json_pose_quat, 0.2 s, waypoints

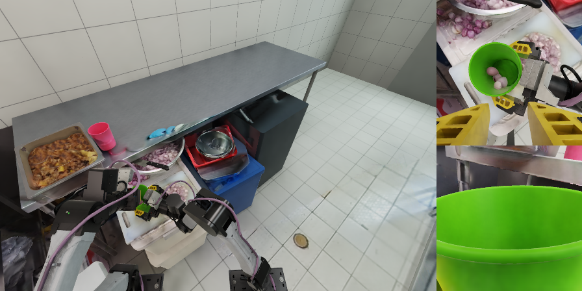R 299 235 114, 36 93 0, 92 -35 17, 90. L 225 217 281, 64 0 -77, 0 -100 0, 30. Camera -127 -69 877, 70 -4 -71, -5 -100 1
{"right": {"position": [0.299, 0.235, 0.114], "rotation": [0.350, -0.544, -0.449, -0.616], "gripper": 0.090}, "left": {"position": [0.225, 0.217, 0.281], "rotation": [0.001, -0.941, 0.002, -0.338], "gripper": 0.030}}

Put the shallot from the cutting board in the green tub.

{"right": {"position": [0.299, 0.265, 0.111], "rotation": [0.372, -0.573, -0.375, -0.627], "gripper": 0.049}, "left": {"position": [0.224, 0.217, 0.281], "rotation": [0.000, -0.941, 0.001, -0.338]}}
